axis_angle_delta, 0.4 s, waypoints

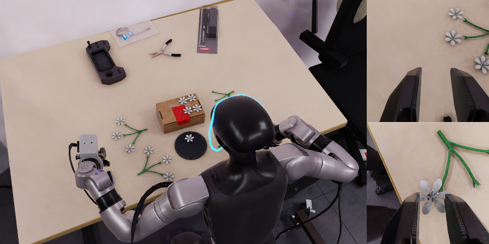R 175 -156 45, 27 65 -72, 90 -42 -5, 22. L 308 315 94, 77 -26 -58, -31 -95 1, 27. Camera -301 267 1070, 52 -20 -83, -36 -93 0

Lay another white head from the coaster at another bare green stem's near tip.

right position: -0.5 -2.1 -0.3; rotation: -0.12 -0.97 0.22 2.2; gripper: 1.2
left position: 0.0 0.0 0.0; gripper: 2.7
